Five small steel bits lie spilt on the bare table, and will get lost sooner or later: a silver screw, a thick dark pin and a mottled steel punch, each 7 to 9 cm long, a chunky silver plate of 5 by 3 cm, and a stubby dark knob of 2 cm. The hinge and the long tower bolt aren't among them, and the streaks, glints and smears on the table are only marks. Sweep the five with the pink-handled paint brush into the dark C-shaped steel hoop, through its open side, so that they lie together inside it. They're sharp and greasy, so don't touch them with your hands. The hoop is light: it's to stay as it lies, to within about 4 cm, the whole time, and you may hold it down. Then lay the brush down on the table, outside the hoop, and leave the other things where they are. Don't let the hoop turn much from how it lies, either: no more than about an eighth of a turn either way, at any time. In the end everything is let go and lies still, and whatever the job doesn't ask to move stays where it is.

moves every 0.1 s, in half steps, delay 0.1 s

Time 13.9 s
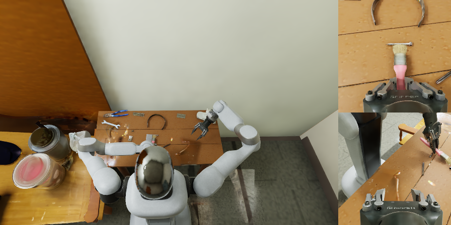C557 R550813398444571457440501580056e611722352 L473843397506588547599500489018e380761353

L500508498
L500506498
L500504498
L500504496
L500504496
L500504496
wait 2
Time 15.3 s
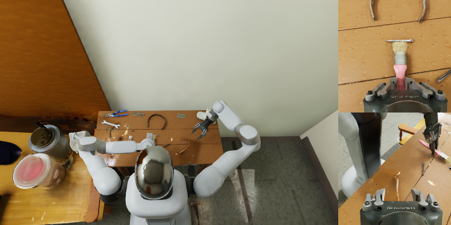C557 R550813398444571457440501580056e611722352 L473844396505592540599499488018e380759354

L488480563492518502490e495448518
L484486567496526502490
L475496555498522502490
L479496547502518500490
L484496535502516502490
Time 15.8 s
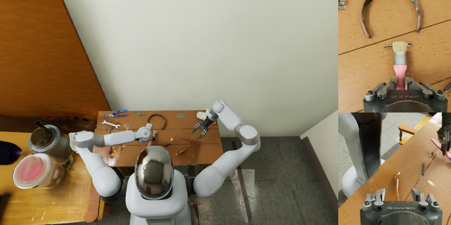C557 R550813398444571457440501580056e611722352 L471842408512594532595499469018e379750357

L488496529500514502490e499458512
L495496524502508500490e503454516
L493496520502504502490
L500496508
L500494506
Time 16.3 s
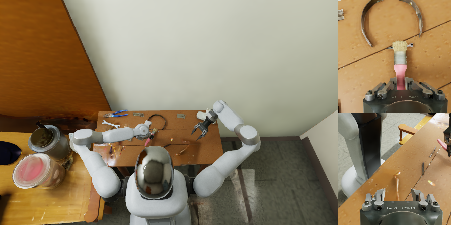C557 R550813398444571457440501580056e611722352 L469842413513594531592500461018e378744358

L502494504
L502496504
L502496504
L502496502
L502496502
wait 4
L504490492500496500490
L509480484500492500490
L529484476496478500490
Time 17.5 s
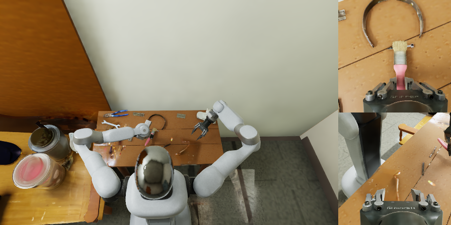C557 R550813398444571457440501580056e611722352 L469841412512594531593500463018e380744359

L544492468492466502490e550496539
L552496465492466502490e560498543
L542498472492468504490
L527516483494478502490
L518530493498488500490
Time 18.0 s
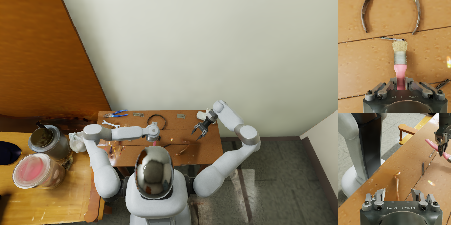C557 R550813398444571457440501580056e611722352 L480839404503596527599500489018e391744367

L509526515498486500490
L514512535498484500490
L521504549500472500490e547502523
L525504547500460502490e559506525
L524502541502460502490
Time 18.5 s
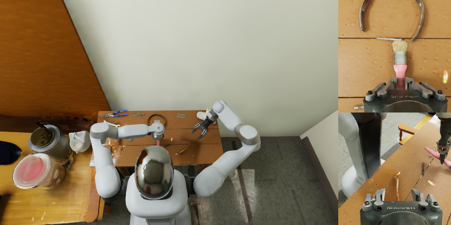C557 R550813398444571457440501580056e611722352 L485842410499597525600499507018e399747371

L518502539500464500490
L509504525498474500490
L505502520500482500490
L501504510500488500490
L500504504500492500490
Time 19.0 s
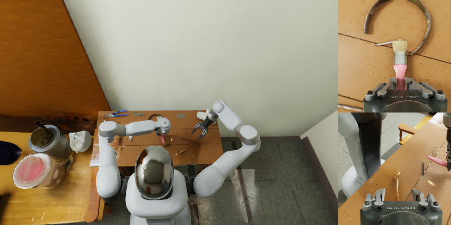C557 R550813398444571457440501580056e611722352 L489842417493597525595499530018e409749374

L498504500
L498504500
hold
hold
hold
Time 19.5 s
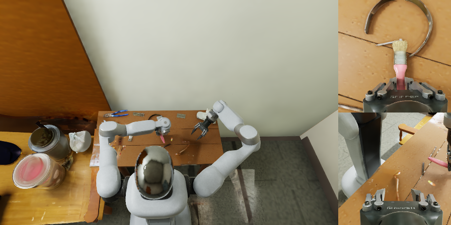C557 R550813398444571457440501580056e611722352 L489842418492597525595499532018e410749374

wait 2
L496500496498496500490
L494500492498490500490
L489500487498482500490
L485500481498478498490
L478500495498490498490
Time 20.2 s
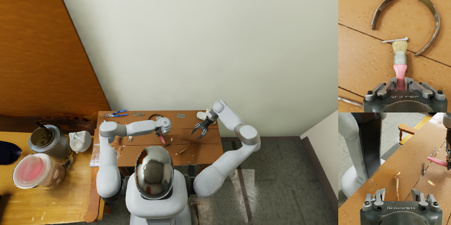C557 R550813398444571457440501580056e611722352 L487842416490597522591500542018e409750374

L473500513498504500490
L463500518500520500490
L451498517500532500490
L445500517500542500490
L451500519502548500490
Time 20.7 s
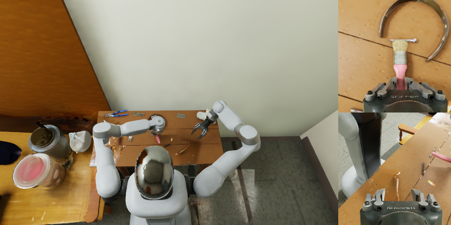C557 R550813398444571457440501580056e611722352 L479843418494597522596499528018e400748371

L455500525502548500490
L462500528500550500490
L472498534500546502490
L480498541500540502490e490484497
L495498548500526500490
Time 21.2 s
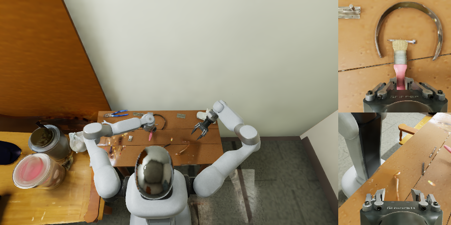C557 R550813398444571457440501580056e611722352 L470843425505597523599499483018e391743367

L499500554500512500490
L507500548
L506498542e531466522
L504496534e529456522
L498496528
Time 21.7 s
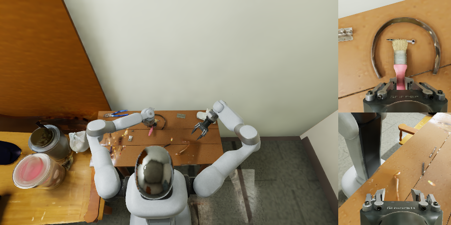C557 R550813398444571457440501580056e611722352 L472843435507597522597498474018e395739370

L494488500
L493474474e486458497
L495460446502496500490e472448490
L498454426502494502490
L508472392500490502490
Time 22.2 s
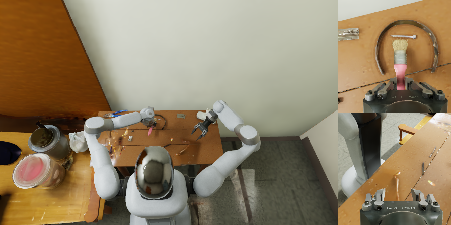C557 R550813398444571457440501580056e611722352 L470837431506597523598499478018e394731370

L513486375500482500490
L516498359498480498490
L516500357498480500490e475544483
L516504355498480500490e485556487
L522502357498478498490
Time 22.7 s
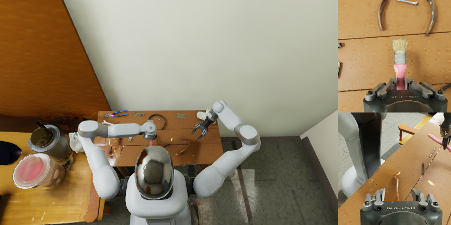C557 R550813398444571457440501580056e611722352 L472834400500597524600501499018e387733366

L518500365498480498490
L517502369498482498490
L510510394498488500490
L507516414498494500490
L501514450
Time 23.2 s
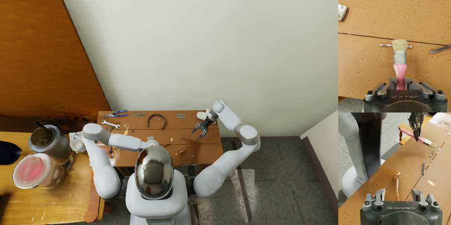C557 R550813398444571457440501580056e611722352 L475836371497597523599499517018e390741367

L500508468500500500490e517482513
L499504488e513476511
hold
hold
hold
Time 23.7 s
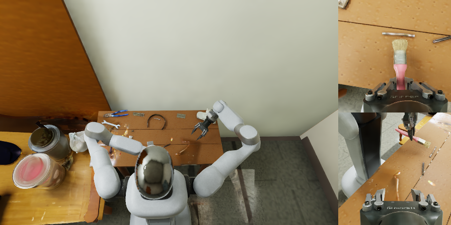C557 R550813398444571457440501580056e611722352 L475837365496597523598499518018e392740369

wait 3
L496510506498500500490
L489522509496500500490
L483530517494500502490
L483530519494500500490
L494518530496490500490
L502508534498482502490e510502507
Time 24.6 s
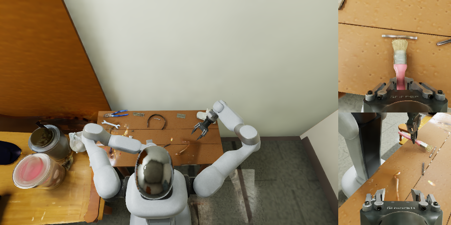C557 R550813398444571457440501580056e611722352 L473842369497598520598499518018e390741367

L504500540500488500490
L496500540500494500490
L488498533500502500490
L485498525500510500490
L473498523500522500490
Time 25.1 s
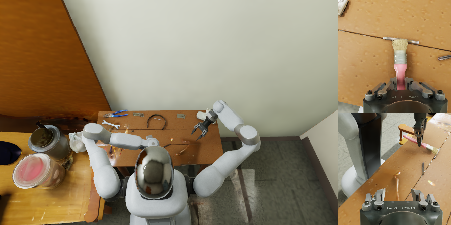C557 R550813398444571457440501580056e611722352 L473843377496598519598500522018e389740367

L465500524502532500490
L458500530502540500490
L458500532500544502490
L464500536500538502490e460492468
L474500539500532500490e469502474
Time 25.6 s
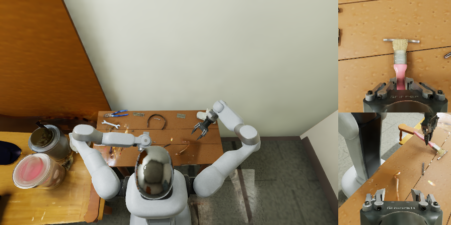C557 R550813398444571457440501580056e611722352 L465843383503598520599500488018e380734361

L493500546500516500490
L507500556
L513498555
L507498546
L504498532
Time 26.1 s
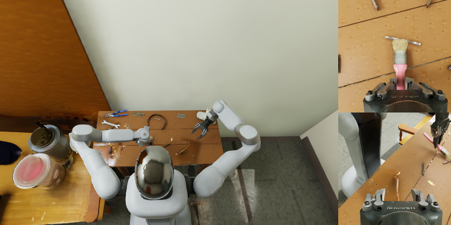C557 R550813398444571457440501580056e611722352 L464843394505598519597500477018e379734361

L505498522e504508502
L501500510
hold
hold
hold
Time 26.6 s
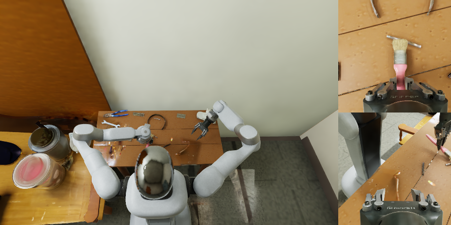C557 R550813398444571457440501580056e611722352 L465843398505598520597500478018e381735362

L506502498500496500490
L516502493500492500490
L525502487500490500490
L527502485500490500490
L520502505498494500490
L513502525e512518505
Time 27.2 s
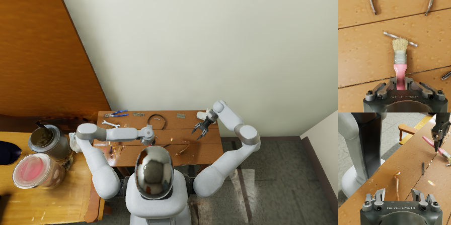C557 R550813398444571457440501580056e611722352 L470843396503598520599500484018e384737364

L504500534e506518502
L504500528
L504498536
L506498544
L507498556
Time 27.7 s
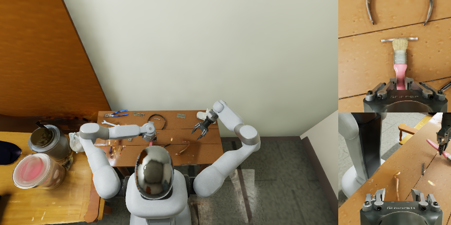C557 R550813398444571457440501580056e611722352 L472843404503598519599500485018e387739366

L508496565
L508496569e521514511
L508498571e521516511
L506502566
L506500566
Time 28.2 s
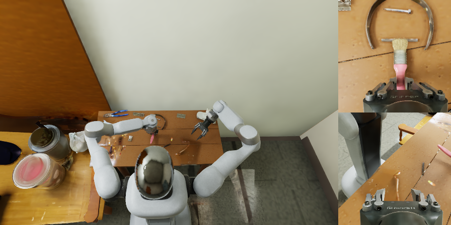C557 R550813398444571457440501580056e611722352 L474843419503598519599500484018e393741369

L505500562
L505498558
L504498544
L502496532
L502484498502498498490
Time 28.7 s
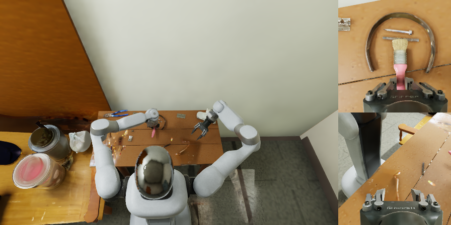C557 R550813398444571457440501580056e611722352 L476843432503598519599500485018e400741372

L504470470502496498490
L521460439500492500490
L540456424500488500490
L563470405500480498490
L574488392502470498490
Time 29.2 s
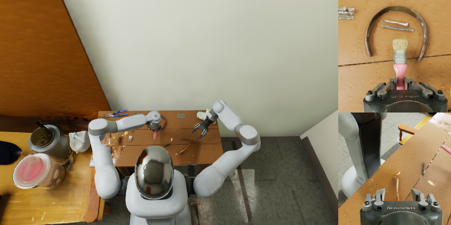C557 R550813398444571457440501580056e611722352 L480836421501598520600500496018e400739372

L581506382506468500490
L579512382512470501490e567546516
L579510384508470500490e581544517
L581506380500466498490
L576502394498466498490
